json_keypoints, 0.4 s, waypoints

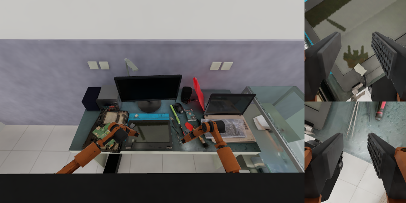R 442 -235 106, 20 9 -97, 41 -91 0, 33. L 506 127 110, 36 -24 -90, -56 -83 0, 41. Base. Camera 58 2 1009, 64 0 -77, 0 -100 0
{"right": {"points": [417.9, -245.7, 222.7, 431.6, -210.9, 105.6, 453.1, -258.9, 105.7]}, "left": {"points": [463.7, 156.0, 218.6, 489.5, 102.3, 110.1, 523.4, 152.5, 110.2]}, "base": [0.0, 0.0, 0.000]}

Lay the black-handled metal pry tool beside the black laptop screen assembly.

{"right": {"points": [417.9, -245.7, 222.8, 431.7, -210.8, 105.8, 453.3, -258.9, 105.9]}, "left": {"points": [463.5, 155.9, 218.6, 489.6, 102.4, 110.2, 523.3, 152.1, 110.3]}, "base": [19.5, 3.3, 0.000]}
